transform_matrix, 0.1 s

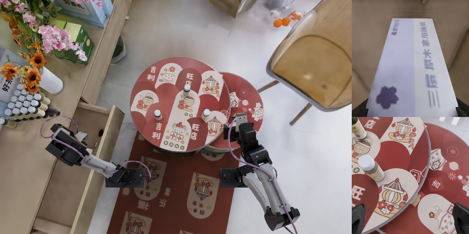R 241 -247 202, 70 12 -71, 17 -99 1, 88. L 135 601 -46, -32 8 -94, -26 -97 0, 55. Camera 6 31 1262, 25 0 -97, 0 -100 0
right matrix: 0.695 0.171 0.698 0.241 0.125 -0.985 0.117 -0.247 0.708 0.006 -0.706 0.202; gripper: 0.088
left matrix: 0.913 -0.256 -0.318 0.135 -0.242 -0.967 0.084 0.601 -0.329 0.001 -0.944 -0.046; gripper: 0.055

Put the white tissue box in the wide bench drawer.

right matrix: 0.696 0.171 0.697 0.241 0.125 -0.985 0.117 -0.247 0.707 0.006 -0.707 0.202; gripper: 0.090
left matrix: 0.889 -0.255 -0.380 0.121 -0.251 -0.966 0.059 0.596 -0.382 0.043 -0.923 -0.067; gripper: 0.014
